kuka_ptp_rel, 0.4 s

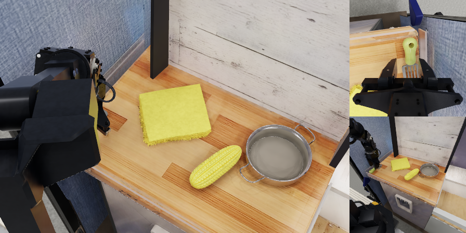R joints 38 10 30 14 41 33, 225 207 46, 1 19 -98, 7 98 19, 30. Camera -4 -118 588, 48 32 -82, 55 -83 0

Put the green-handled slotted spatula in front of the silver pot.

PTP_REL {A1 0.10, A2 0.09, A3 0.10, A4 0.03, A5 -0.15, A6 0.05}
GRIP(29.2)
